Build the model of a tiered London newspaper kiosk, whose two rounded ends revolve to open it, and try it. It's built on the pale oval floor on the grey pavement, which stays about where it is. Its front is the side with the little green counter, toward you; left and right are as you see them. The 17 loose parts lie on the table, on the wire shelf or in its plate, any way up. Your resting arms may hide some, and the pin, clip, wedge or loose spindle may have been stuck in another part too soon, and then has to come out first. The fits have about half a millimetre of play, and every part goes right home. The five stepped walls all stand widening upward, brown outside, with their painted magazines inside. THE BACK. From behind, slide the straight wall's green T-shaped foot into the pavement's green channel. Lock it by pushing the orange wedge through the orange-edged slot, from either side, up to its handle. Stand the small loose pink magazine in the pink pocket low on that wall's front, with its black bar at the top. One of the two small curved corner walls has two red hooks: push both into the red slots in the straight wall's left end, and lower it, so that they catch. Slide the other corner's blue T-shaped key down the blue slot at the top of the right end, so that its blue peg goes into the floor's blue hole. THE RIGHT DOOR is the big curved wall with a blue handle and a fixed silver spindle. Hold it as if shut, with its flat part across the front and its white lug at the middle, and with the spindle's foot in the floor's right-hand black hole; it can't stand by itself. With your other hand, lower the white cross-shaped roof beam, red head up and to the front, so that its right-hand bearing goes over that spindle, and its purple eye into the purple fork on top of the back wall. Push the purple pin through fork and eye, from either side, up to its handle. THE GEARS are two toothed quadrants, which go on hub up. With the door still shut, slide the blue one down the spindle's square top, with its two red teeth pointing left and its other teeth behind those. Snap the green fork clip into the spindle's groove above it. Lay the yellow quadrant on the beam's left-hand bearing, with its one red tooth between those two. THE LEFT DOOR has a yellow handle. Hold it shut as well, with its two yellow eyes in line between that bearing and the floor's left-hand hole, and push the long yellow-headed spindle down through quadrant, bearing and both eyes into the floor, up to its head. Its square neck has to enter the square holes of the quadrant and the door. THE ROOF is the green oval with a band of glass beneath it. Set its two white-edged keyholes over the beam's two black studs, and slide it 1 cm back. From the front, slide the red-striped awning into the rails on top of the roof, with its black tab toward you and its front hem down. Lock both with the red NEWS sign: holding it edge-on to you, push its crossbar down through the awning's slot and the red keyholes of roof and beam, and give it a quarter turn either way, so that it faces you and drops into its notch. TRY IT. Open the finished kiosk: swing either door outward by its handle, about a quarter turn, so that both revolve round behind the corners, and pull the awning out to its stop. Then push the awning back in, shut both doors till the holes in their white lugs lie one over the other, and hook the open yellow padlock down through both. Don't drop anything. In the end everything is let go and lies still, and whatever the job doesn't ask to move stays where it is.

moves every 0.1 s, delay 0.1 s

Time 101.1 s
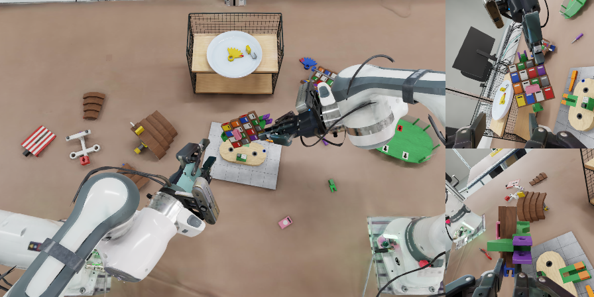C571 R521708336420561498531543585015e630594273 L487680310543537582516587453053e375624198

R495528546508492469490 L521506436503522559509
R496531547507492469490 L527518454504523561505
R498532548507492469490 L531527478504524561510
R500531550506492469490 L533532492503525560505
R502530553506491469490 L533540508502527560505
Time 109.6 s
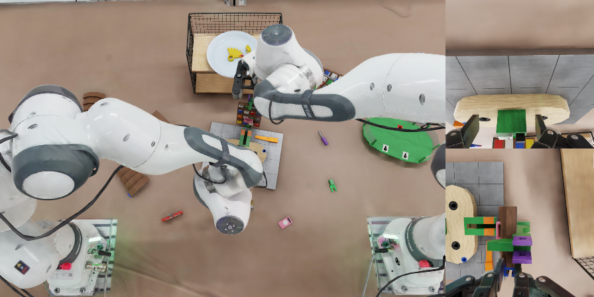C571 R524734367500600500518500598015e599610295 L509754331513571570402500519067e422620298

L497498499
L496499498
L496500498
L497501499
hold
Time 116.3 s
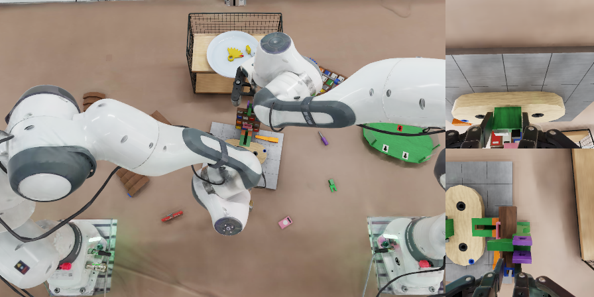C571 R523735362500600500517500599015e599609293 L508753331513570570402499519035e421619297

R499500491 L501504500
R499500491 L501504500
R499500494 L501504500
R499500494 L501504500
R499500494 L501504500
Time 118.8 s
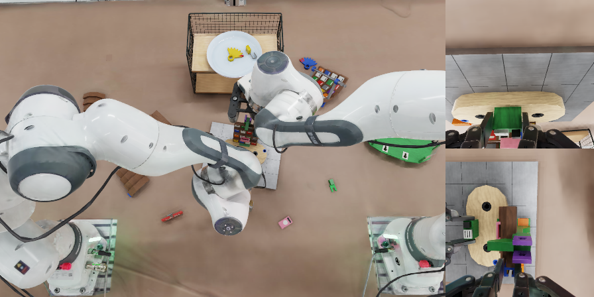C571 R521735350499600500517500598015e601606289 L508753331513570570402499519035e421619297

R498500491 L501504500
R498500491 L501504500
R498500491 L501504500
R498500491 L501504500
R498500491 L501504500
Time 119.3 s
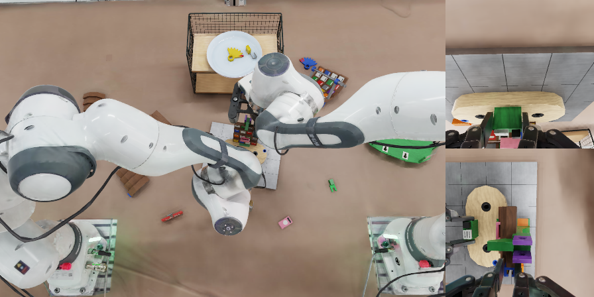C571 R521735350499600501518499598015e601606288 L508753331513570570402499519035e421619297

R500500500 L501504500
L501504500
L501504500
L501504500
R500500500500500500520 L501504500
R500500500500500500520 L501504500
R500500500500500500520 L501504500
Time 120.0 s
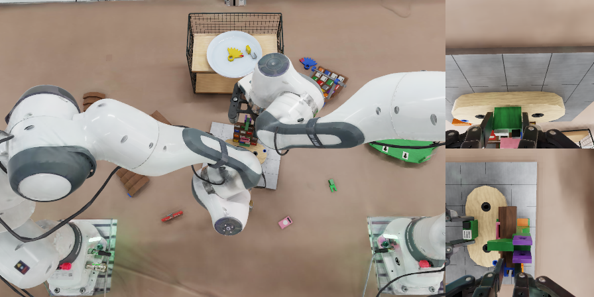C571 R521735350499600502518499598024e601606288 L508753331513570570402499519035e421619297

R500500500500500500511 L501504500
R501500502 L501504500
R502500502 L501504500
R502500502 L501504500
R502500502 L501504500
R502500502 L501504500
R502500502 L501504500
R501500502 L501504500
L501504500
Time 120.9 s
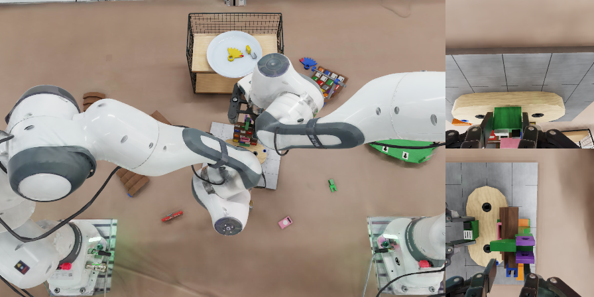C571 R521735350499600502518499598035e602606288 L508753331513570570402499519035e421619297

L501504500
L501504500
L501504500
L501504500
L501504500
L501504500
L501504500
R500497500 L501504500
R500494500 L501504500
R500488500 L501504500
R500483500 L501504500
R500472500 L501504500
R500462500 L501504500
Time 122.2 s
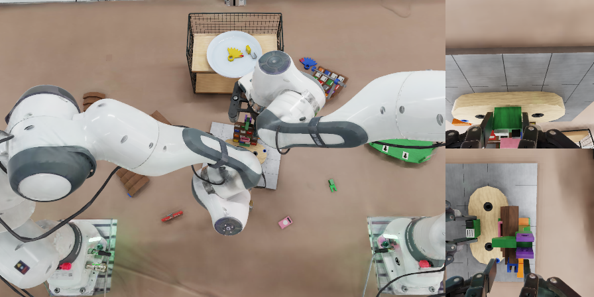C571 R521732349499600501518499598035e604604287 L508753331513570570402499519035e421619297

R507465500502500504500 L501504500
R513472501503500508500 L501504500
R523496499504499513500 L501504500
R531518497504499517500 L501504500
R535533494504498519500 L501504500
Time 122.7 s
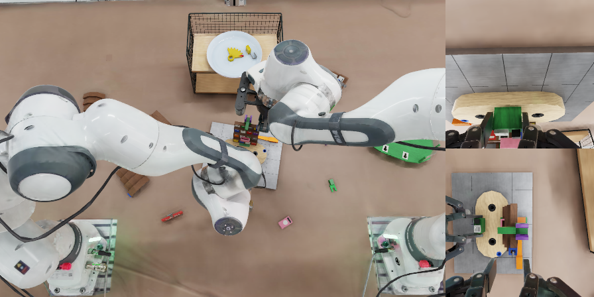C571 R524723350491599504518498598035e611600284 L508753331513570570402499519035e421619297

R537538493504498519500 L501504500
R536537493505498519500 L501504500
R530530495505498517500 L501504500
R524521497506499512500 L501504500
R520517500506499511500 L501504500
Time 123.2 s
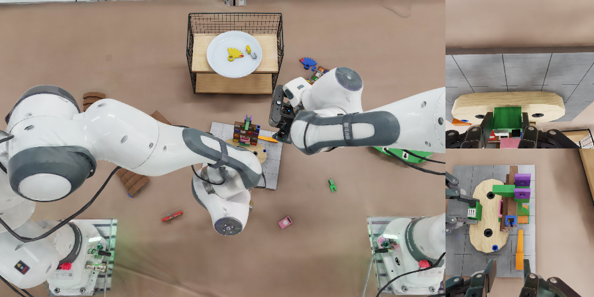C571 R538738347465593507517500598035e616599283 L508753331513570570402499519035e421619297

R515513502505499509500 L501504500
R516516503505499510500 L501504500
R515517504504499508500 L501504500
R515520505504499507500 L501504500
R513522504503499507500 L501504500
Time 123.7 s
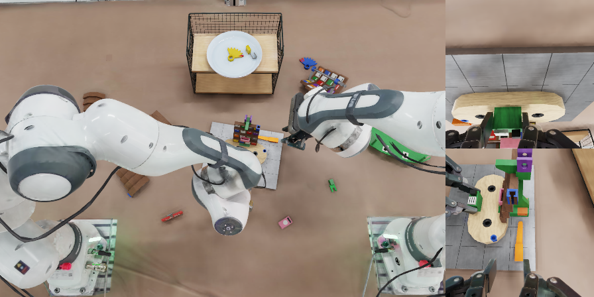C571 R543742346454588510517498598035e616599283 L508753331513570570402499519035e421619297

R507519503502499504500 L501504500
R503515503 L501504500
R499511503 L501504500
R496508502 L501504500
R496507502 L501504500
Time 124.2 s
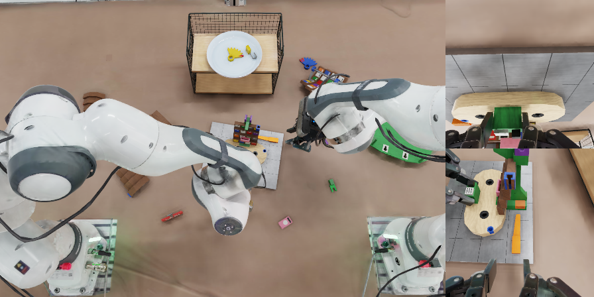C571 R547745346449585512517496598035e615599286 L508753331513570570402499519035e421619297

R497507503 L501504500
R498506505 L501504500
R498504506 L501504500
R499502505 L501504500
R499500503 L501504500
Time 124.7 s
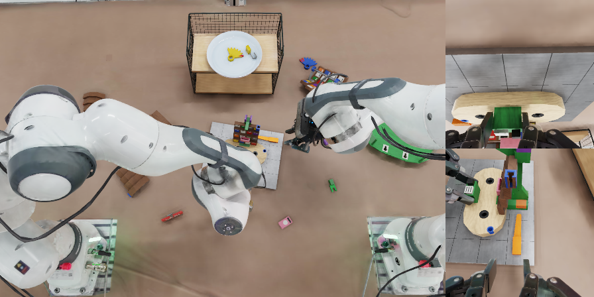C571 R546747347450586512517496599035e614600287 L508753331513570570402499519035e421619297

L501504500
R501498499 L501504500
R501498499 L501504500
R501498499 L501504500
R502498499 L501504500
R502498499 L501504500
R501498499 L501504500
R501498499 L501504500
R501498498 L501504500
R501498498 L501504500
R501498498 L501504500
R501498498 L501504500
R501498498 L501504500
R501498498 L501504500
R501498498 L501504500
R499502499 L501504500
R497505499 L501504500
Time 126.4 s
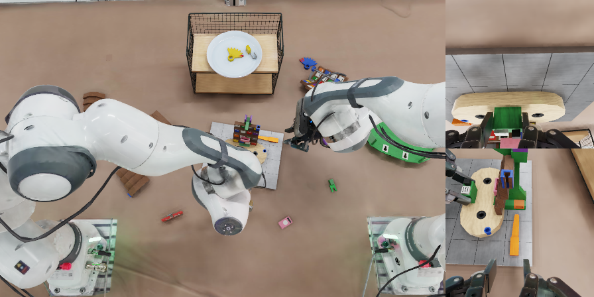C571 R546747347450586512517496598035e613601288 L508753331513570570402499519035e421619297

R493512500 L501504500
R490518501 L501504500
R487523503 L501504500
R485527505 L501504500
R485529507 L501504500
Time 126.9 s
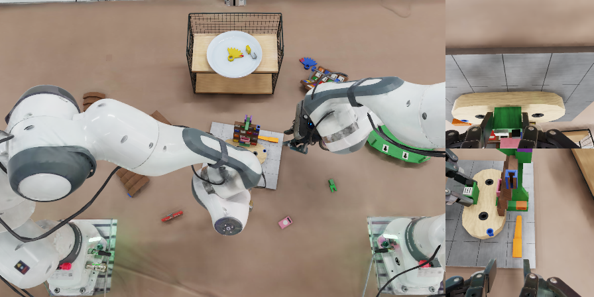C571 R544749346448585513517496598035e612601289 L508753331513570570402499519035e421619297

R485528508 L501504500
R486527508 L501504500
R486526508 L501504500
R487524508 L501504500
R488523508 L501504500
